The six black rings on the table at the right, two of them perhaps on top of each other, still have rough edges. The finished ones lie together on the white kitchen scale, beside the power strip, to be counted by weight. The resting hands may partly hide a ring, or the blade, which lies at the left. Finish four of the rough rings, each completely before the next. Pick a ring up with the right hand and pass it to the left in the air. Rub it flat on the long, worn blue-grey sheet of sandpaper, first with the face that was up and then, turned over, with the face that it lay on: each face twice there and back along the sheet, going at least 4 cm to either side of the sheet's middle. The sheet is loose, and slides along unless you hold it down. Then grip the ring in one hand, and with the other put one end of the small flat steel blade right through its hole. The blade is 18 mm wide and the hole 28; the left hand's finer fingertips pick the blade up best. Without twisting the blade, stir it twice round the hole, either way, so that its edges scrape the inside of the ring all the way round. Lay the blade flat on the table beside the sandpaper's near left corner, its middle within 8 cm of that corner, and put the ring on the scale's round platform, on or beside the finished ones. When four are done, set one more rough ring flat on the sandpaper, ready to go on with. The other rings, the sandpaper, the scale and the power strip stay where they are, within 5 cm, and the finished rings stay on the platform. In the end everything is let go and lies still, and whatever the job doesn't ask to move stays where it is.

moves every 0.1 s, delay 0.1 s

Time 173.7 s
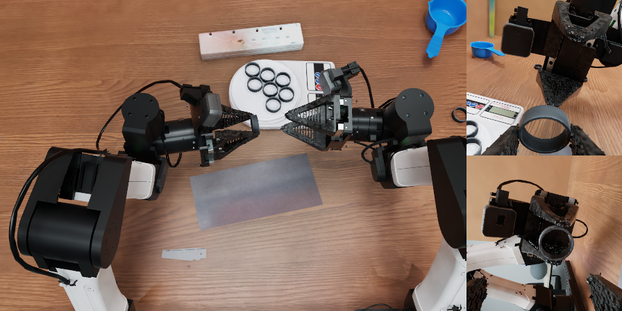C571 R517682328400500502500600505061 L508686329599503513513488402031

R478498498492496500500 L505486496512512498490
R481499499496499500500 L503489496509509499490
R483498502 L503489497508507499490
R490498505 L503490498508507499490
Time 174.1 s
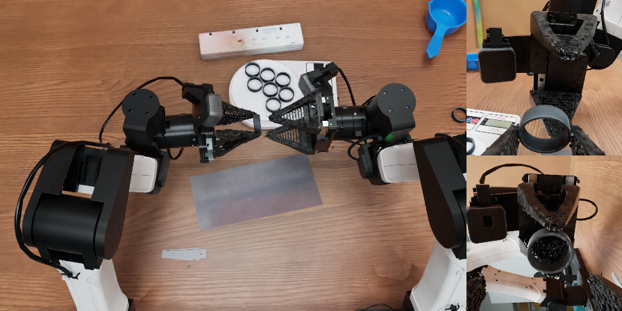C571 R511682325400500496500600498061 L509685329600502509509492401031

R494496506 L503490499507506499490
R497497506502502500500 L502492499505505499490
R497497505 L502496498503504500490
R497496504503502500500 L501499499
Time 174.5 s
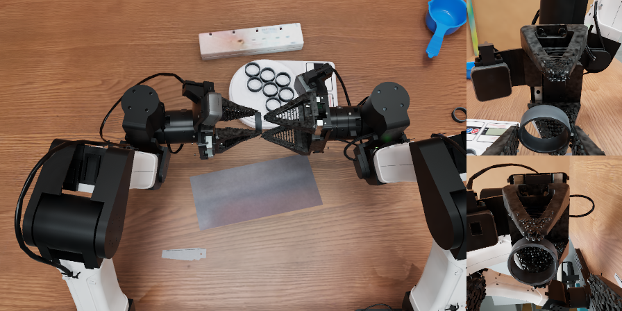C571 R510682326400501497501600496061 L509683329600500504504498400031

R497495503503502500500
R498495503503502501500
R499494502503501501500
R500495501
